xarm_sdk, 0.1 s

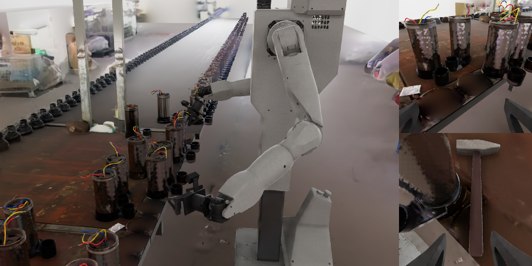R 497 -306 133, 46 43 -78, 68 -73 0, 46. L 401 630 166, 75 -65 -15, -66 -76 0, 89. Base. Camera 196 1892 879, 10 -93 -34, -99 -10 0
right.set_servo_cartesian([496.8, -305.6, 133.0, -179.8, -39.1, 42.7])
right.set_gripper_position(431)
left.set_servo_cartesian([401.1, 629.8, 165.6, -179.2, -81.5, -41.8])
left.set_gripper_position(841)
base.move(0.0, 0.0, 0.0)

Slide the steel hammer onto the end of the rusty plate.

right.set_servo_cartesian([496.8, -305.7, 133.0, -179.8, -39.1, 42.7])
right.set_gripper_position(447)
left.set_servo_cartesian([401.0, 630.0, 165.4, -179.3, -81.4, -41.7])
base.move(9.0, -3.3, 0.0)
